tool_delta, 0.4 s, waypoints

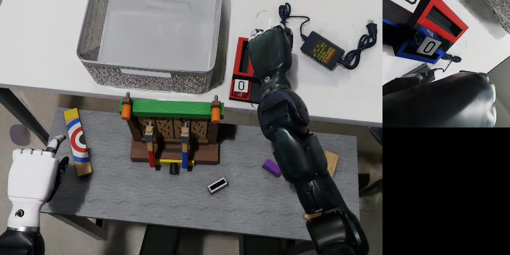R 170 765 481, 20 76 62, -53 -44 72, 38, tips -29 82 168, -31 141 177, -32 98 117, -51 101 113, -69 103 108. L -253 799 261, 18 66 73, 2 -74 67, 40, tips -12 92 170, -14 149 179, 0 104 118, 20 108 119, 38 109 119. Camera 875, 0 93 36, 100 0 0

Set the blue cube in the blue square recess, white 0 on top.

R504483498485473466508 L500500500500500500505t500500500i500500500
